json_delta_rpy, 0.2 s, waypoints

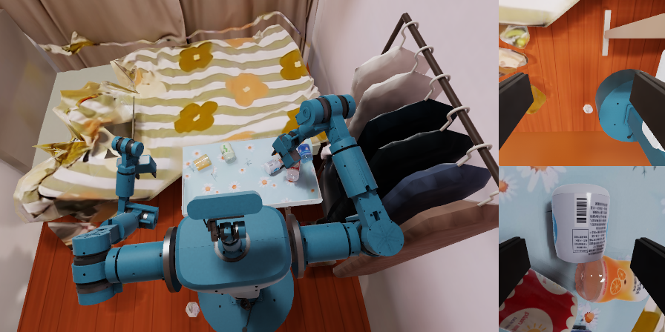R 502 -227 96, 14 26 -96, 89 40 23, 72. L 474 410 130, 4 -1 -100, 0 -100 1, 72. Camera -165 -43 1324, 47 -3 -88, -10 -99 -2

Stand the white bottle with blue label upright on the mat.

{"right": {"position": {"x": 2.0, "y": 7.5, "z": -36.7}, "rotation": {"roll": -0.1, "pitch": 0.7, "yaw": 0.1}}, "left": {"position": {"x": 0.0, "y": 0.0, "z": -0.1}}}
